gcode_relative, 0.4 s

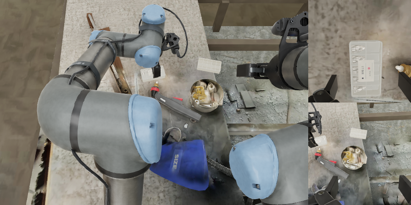R 380 -276 427, 50 -1 -86, -3 -100 -1, 88. L 638 -12 52, 0 0 -100, -97 -22 0, 86. Camera 54 -9 944, 43 -1 -90, 0 -100 1

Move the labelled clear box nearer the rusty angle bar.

T2 G91 G1 X0.7 Y-0.1 Z-22.0 A0.1 B0.0 C-0.6 S67.4
